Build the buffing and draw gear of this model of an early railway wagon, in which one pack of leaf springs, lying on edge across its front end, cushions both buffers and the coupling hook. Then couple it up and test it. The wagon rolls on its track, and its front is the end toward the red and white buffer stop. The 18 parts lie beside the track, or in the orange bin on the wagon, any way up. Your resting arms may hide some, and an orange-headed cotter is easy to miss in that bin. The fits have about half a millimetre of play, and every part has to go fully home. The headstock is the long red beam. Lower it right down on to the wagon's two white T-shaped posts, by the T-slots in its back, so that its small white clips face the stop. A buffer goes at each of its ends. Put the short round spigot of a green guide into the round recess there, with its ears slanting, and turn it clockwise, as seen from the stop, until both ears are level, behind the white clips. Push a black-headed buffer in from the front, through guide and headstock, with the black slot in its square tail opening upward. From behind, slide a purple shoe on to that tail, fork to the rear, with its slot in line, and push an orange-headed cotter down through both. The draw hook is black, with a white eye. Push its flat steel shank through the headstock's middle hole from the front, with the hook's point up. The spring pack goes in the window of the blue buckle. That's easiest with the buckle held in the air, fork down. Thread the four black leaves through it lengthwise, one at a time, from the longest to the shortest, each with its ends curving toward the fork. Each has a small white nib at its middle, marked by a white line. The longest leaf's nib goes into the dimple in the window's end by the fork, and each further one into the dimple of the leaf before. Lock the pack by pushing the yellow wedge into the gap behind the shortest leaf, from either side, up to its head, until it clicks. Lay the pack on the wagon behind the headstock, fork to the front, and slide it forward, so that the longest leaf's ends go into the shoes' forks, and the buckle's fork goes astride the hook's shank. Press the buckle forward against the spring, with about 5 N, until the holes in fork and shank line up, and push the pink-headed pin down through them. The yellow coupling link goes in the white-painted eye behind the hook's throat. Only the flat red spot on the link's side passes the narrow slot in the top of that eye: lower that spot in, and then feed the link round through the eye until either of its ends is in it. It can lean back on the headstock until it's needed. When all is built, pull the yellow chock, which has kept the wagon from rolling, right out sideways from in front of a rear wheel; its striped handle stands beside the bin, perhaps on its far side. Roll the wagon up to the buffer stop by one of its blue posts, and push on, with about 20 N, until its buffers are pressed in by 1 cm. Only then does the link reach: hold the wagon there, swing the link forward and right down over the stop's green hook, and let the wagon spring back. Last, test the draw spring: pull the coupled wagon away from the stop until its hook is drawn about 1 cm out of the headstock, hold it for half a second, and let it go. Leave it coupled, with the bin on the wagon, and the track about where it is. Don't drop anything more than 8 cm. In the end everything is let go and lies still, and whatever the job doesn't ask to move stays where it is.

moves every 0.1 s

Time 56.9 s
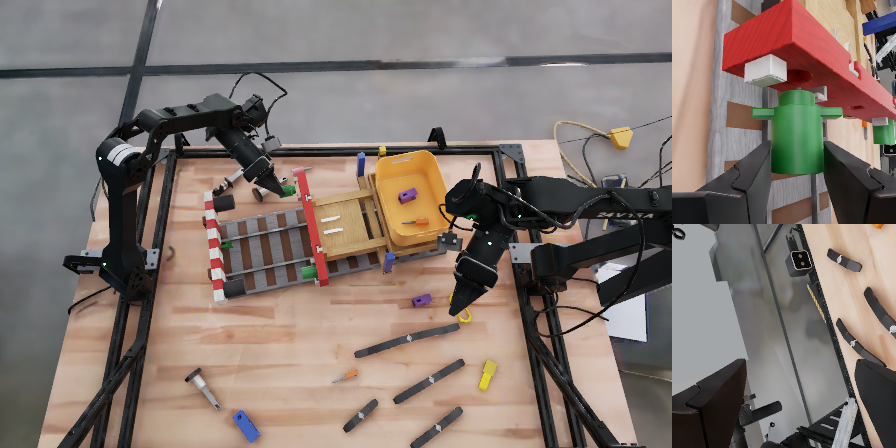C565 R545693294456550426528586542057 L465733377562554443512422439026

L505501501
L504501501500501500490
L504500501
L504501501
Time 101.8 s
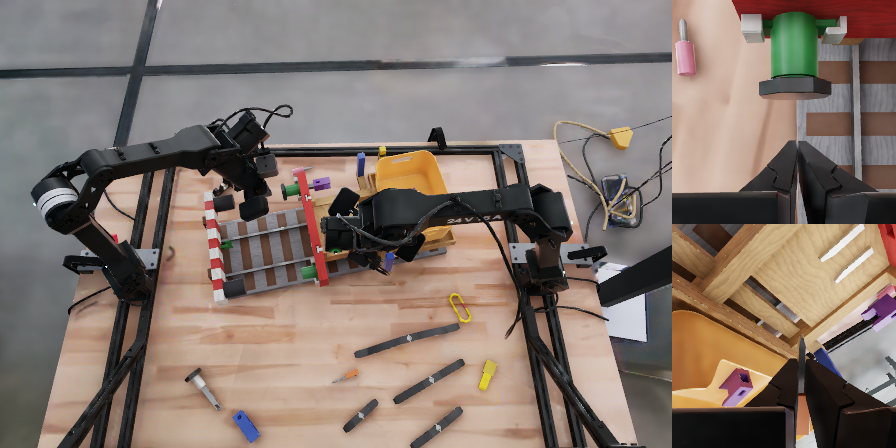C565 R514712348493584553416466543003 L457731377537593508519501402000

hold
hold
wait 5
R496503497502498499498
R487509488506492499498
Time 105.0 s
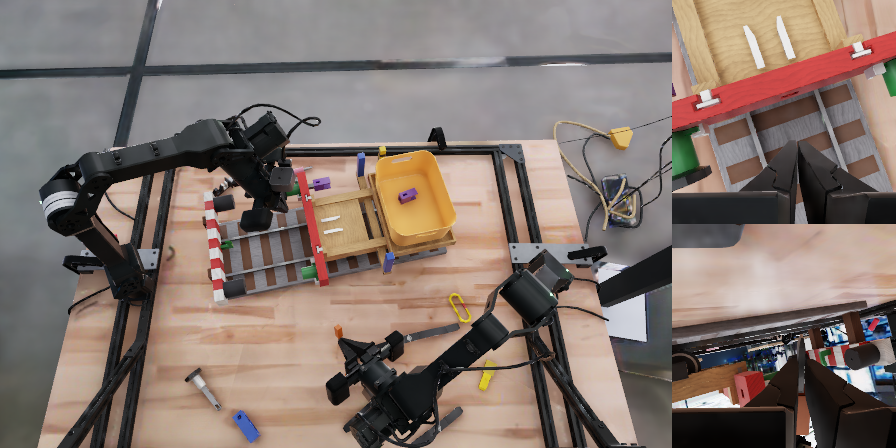C565 R497740293439540569421478443003 L470714355542590486484492402000

L505487483498507499500
L501497497
hold
hold
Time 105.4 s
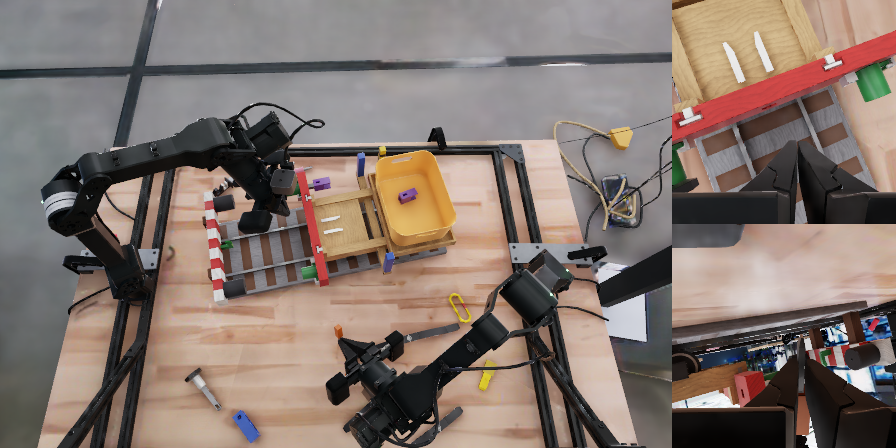C565 R497740293439540569421478443003 L470712353541589484481491402000

hold
hold
L509503490499505500500
L529509465496517498500
L549517432492531495500
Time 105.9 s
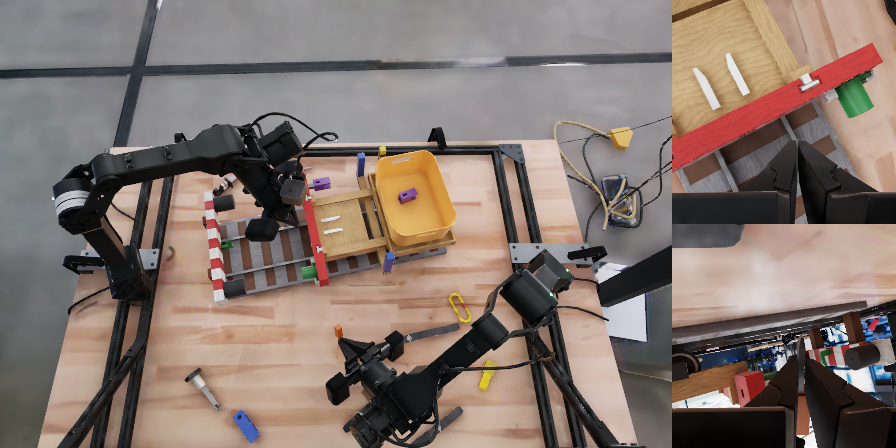C565 R497740293439540569421478443003 L478715344540588474466488407000

L555524405488540493500
L547528394487541493500
L531527402488535495500
L515519434492523497500
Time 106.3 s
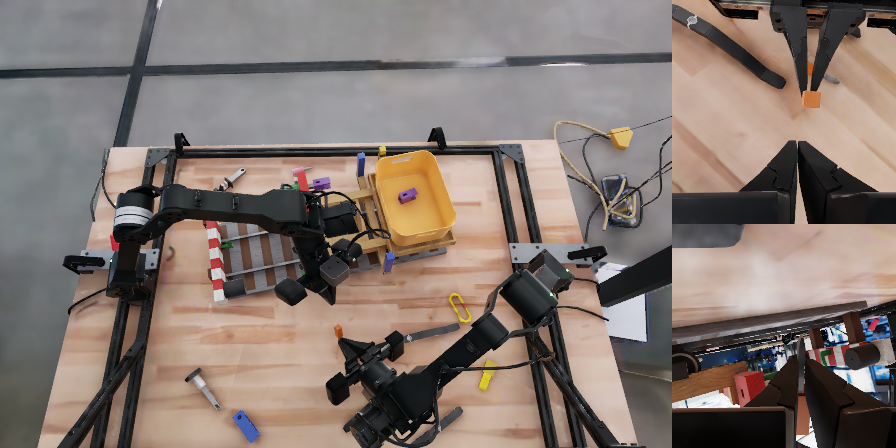C565 R497740293439540569421478443003 L493725306524578443424479439000

L505508472497510499500
L502501496
hold
hold
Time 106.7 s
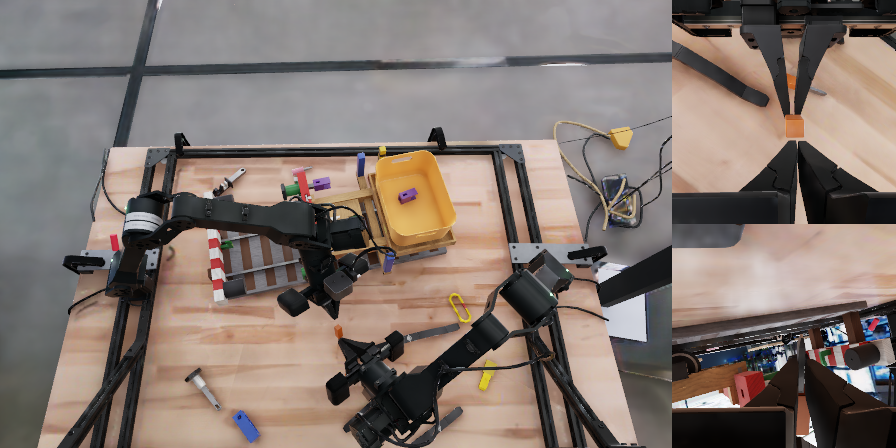C565 R497740293439540569421478443003 L494726302522577440421478443000

hold
L500503498500500499517
L501505496500500499517
L501507496500500500523
L501506496500499500511
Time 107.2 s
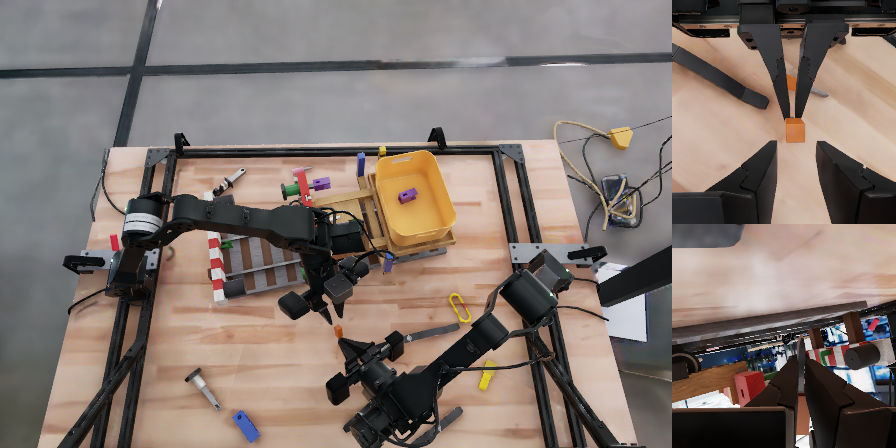C565 R497740293439540569421478443003 L495728301523577440421479443023

L501506495500499500506
L501505496
L501504497
L501504498
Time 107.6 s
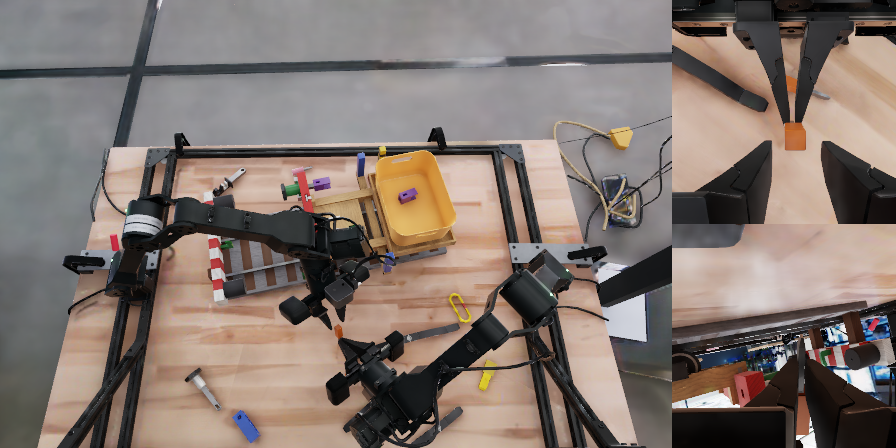C565 R497740293439540569421478443003 L495730299523577440421479442026

L501504498
L501503497
L501503497
L501503498
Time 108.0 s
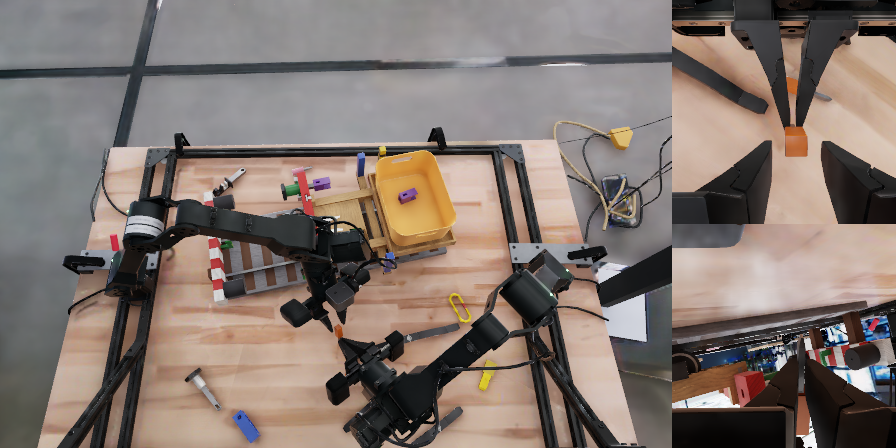C565 R497740293439540569421478443003 L495731298523577441421479442026

L501504498
L501504497
L501503497
L501504498
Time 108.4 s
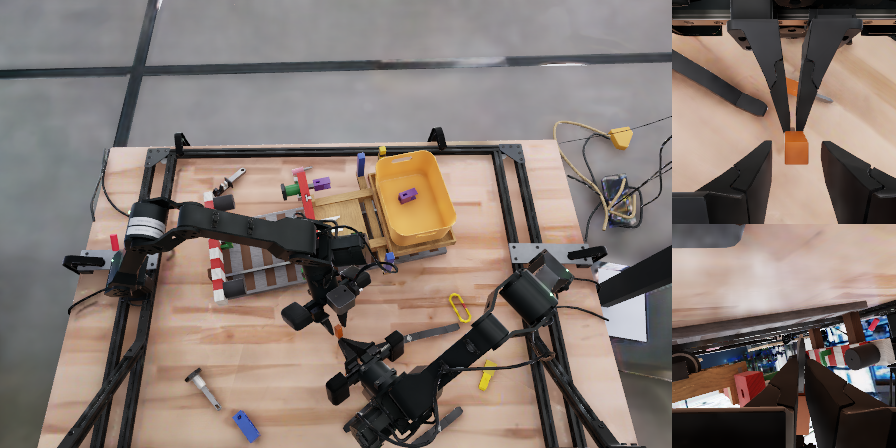C565 R497740293439540569421478443003 L496733297523577441421479442026

L501503498
L501504498
L501503498
hold
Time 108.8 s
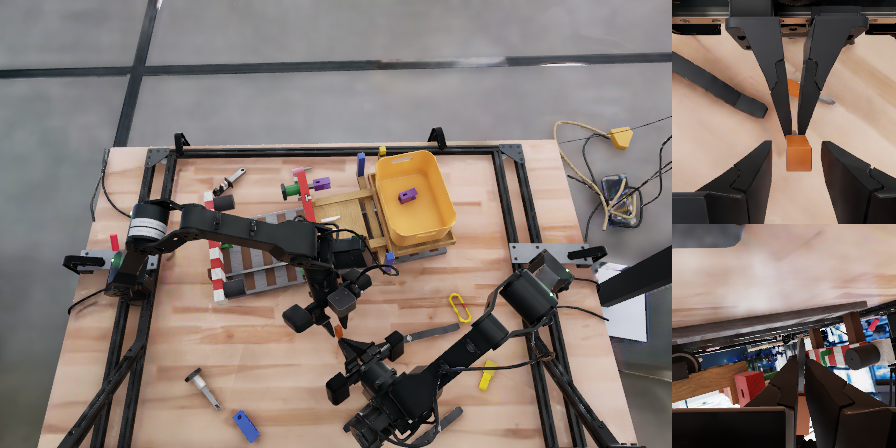C565 R497740293439540569421478443003 L496734296523577441421479442026

hold
hold
hold
L500500500500500500475
L500500500500500500475
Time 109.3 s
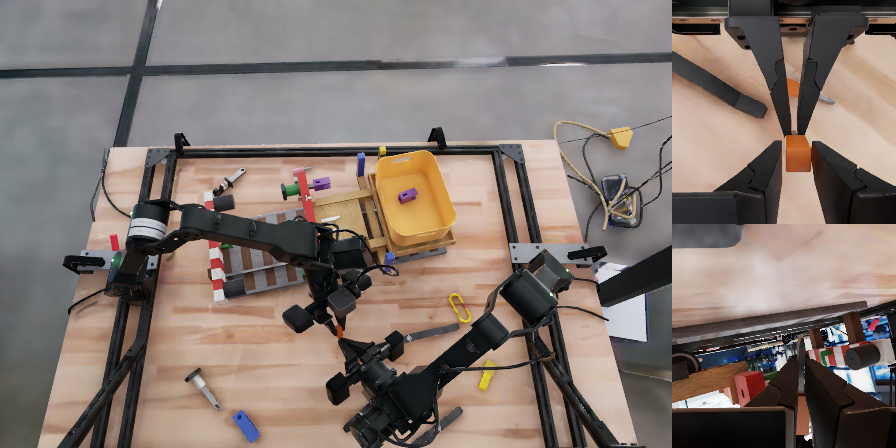C565 R497740293439540569421478443003 L496734296523577441421479442013

L500500500500500500486
L500500500500500500490
L500500500500500500490
L500500500500500500490
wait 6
R500501501500500500516
R500501501500500500516
